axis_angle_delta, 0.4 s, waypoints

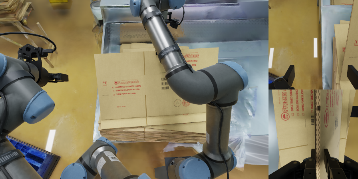R 607 -159 422, -45 -1 -89, -89 -3 45, 16. L 373 326 518, 47 1 -88, 1 -100 0, 87. Camera 10 2 1047, 49 -2 -87, -4 -100 0

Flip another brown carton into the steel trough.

right position: -2.9 -0.2 10.5; rotation: 0.05 -1.00 0.00 12.0; gripper: 0.0
left gripper: 8.7
